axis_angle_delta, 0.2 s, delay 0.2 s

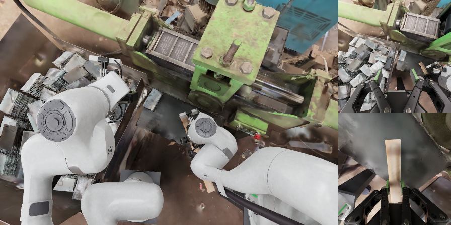R 253 62 54, 2 1 -100, 40 -92 0, 35. L 351 355 387, 49 -2 -87, -3 -100 0, 87. Camera 135 168 996, 25 2 -97, 8 -100 0

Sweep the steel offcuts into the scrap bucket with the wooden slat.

right position: 2.1 6.4 -1.5; rotation: -0.06 0.04 1.00 20.8; gripper: 2.0
left gripper: 8.8
